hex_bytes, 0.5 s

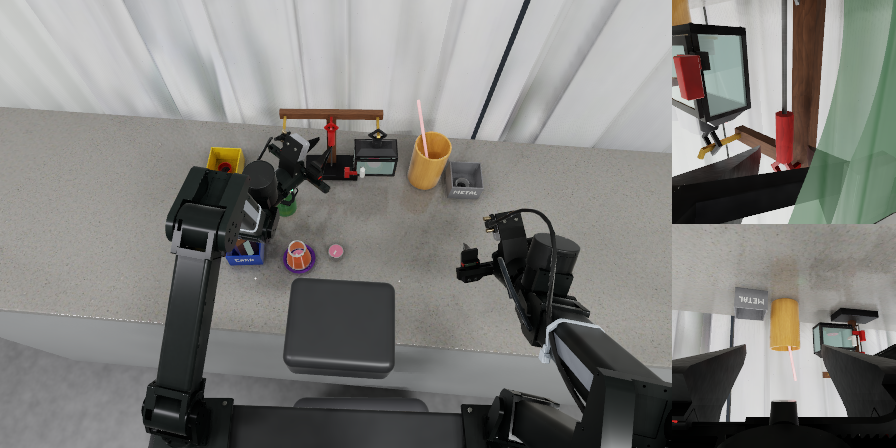R 281 737 327, -15 64 75, -98 0 -20, 72. L -29 768 577, 66 0 75, -75 0 66, 36. Camera 920, 0 89 45, 100 0 0

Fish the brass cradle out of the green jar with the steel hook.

8008008008008008002428058108B27F58047FD936
